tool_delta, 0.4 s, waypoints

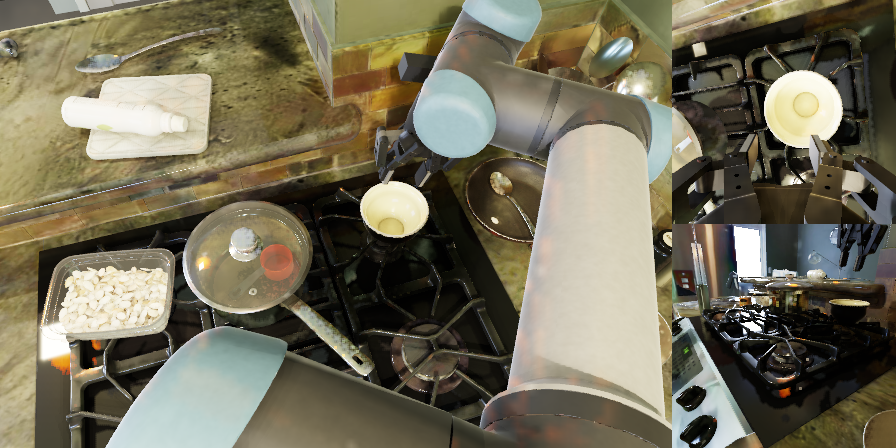R 100 591 481, -25 97 4, 96 24 12, 47. Camera 827, 0 83 55, 100 0 0

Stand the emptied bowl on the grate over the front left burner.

R516583530506492501496
